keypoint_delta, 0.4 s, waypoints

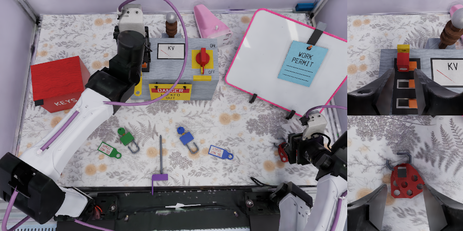R 394 822 162, -13 77 63, 97 -2 22, 51. L -103 632 430, 1 36 93, 100 0 -1, 25. Camera 893, 0 95 31, 100 0 0

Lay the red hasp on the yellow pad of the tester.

R495545516491498497499501500 L500500500495501500504501500
